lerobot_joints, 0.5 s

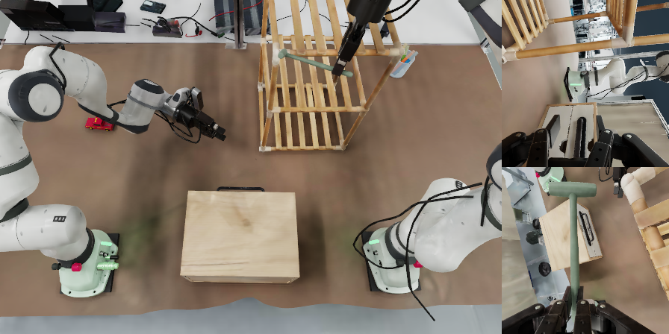R joints 64 -10 -31 -84 22 65 -28, 299 -226 602, -38 25 -89, 85 -29 -45, 12. L joints 3 39 -31 -117 -71 106 62, 369 65 192, -49 -87 -7, -10 -2 99, 51. Camera -205 -8 1160, 42 -2 -91, -2 -100 2
{"right_j1.pos": 64.2, "right_j2.pos": -10.1, "right_j3.pos": -31.2, "right_j4.pos": -83.5, "right_j5.pos": 21.7, "right_j6.pos": 64.8, "right_j7.pos": -27.9, "right_grip.pos": 13, "left_j1.pos": 3.1, "left_j2.pos": 38.6, "left_j3.pos": -30.5, "left_j4.pos": -117.1, "left_j5.pos": -70.5, "left_j6.pos": 105.6, "left_j7.pos": 61.5, "left_grip.pos": 58}

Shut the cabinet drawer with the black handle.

{"right_j1.pos": 68.6, "right_j2.pos": -19.2, "right_j3.pos": -17.4, "right_j4.pos": -100.7, "right_j5.pos": 8.1, "right_j6.pos": 81.3, "right_j7.pos": -25.7, "right_grip.pos": 0, "left_j1.pos": 2.5, "left_j2.pos": 33.9, "left_j3.pos": -31.3, "left_j4.pos": -127.1, "left_j5.pos": -64.1, "left_j6.pos": 104.8, "left_j7.pos": 69.7, "left_grip.pos": 58}
